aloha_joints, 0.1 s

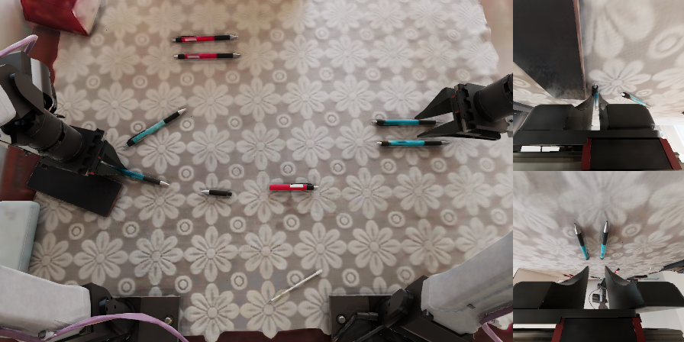R joints -27 117 86 -67 -16 61, 329 -314 56, -1 30 -95, -100 0 1, 33. L joints 17 104 59 -51 6 -57, 262 260 12, -6 -13 -99, 96 -28 -2, 9. Camera 85 -1 609, 28 -1 -96, -1 -100 0
[0.293, 1.810, 1.036, -0.885, 0.108, -0.990, 0.10, -0.475, 2.043, 1.498, -1.173, -0.273, 1.072, 0.38]

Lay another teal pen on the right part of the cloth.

[0.281, 1.826, 1.150, -0.986, 0.109, -1.001, 0.00, -0.350, 1.968, 1.441, -1.155, -0.251, 1.215, 0.47]
